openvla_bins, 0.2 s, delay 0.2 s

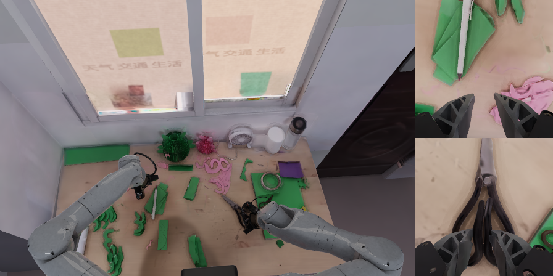R 178 347 1219, -24 26 93, 70 -62 35, 25. L -273 198 1237, -3 33 95, -98 16 -9, 25. Camera 1246, 0 -50 -87

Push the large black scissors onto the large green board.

128 128 128 128 128 128 0 137 133 124 126 134 137 82
